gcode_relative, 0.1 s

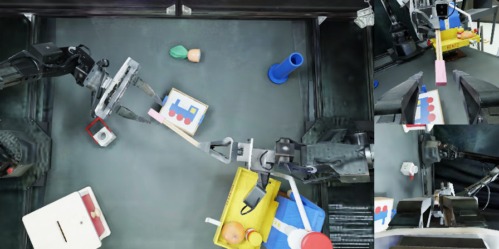R 11 -55 224, 10 96 -27, 1 27 96, 5. L 95 59 194, -55 -83 -4, -83 55 -12, 42. Camera -7 3 835, 11 -4 -99, -1 -100 4

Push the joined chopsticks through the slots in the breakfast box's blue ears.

T1 G91 G1 X0.3 Y0.1 Z0.3 A0.0 B0.0 C0.0 S0.0
T2 G91 G1 X-1.8 Y-2.6 Z-0.1 A0.0 B0.0 C0.0 S41.0
